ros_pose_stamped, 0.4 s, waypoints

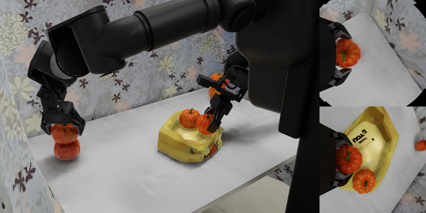R 242 -4 39, 25 40 -88, 84 -54 0, 79. L 420 471 84, 27 -22 -94, -64 -76 0, 94. Camera -529 821 592, 73 -57 -39, -61 -79 0
right_pose: {position: {x: 0.2419, y: -0.0037, z: 0.0389}, orientation: {x: -0.851, y: -0.464, z: -0.214, w: 0.118}}
right_gripper: {position: 0.0790}
left_pose: {position: {x: 0.4203, y: 0.4713, z: 0.0845}, orientation: {x: 0.924, y: -0.338, z: 0.167, w: 0.061}}
left_gripper: {position: 0.0935}

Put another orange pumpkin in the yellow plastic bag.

right_pose: {position: {x: 0.2418, y: -0.0052, z: 0.0326}, orientation: {x: -0.852, y: -0.465, z: -0.213, w: 0.117}}
right_gripper: {position: 0.0731}
left_pose: {position: {x: 0.4199, y: 0.4713, z: 0.0778}, orientation: {x: 0.925, y: -0.337, z: 0.165, w: 0.061}}
left_gripper: {position: 0.0944}
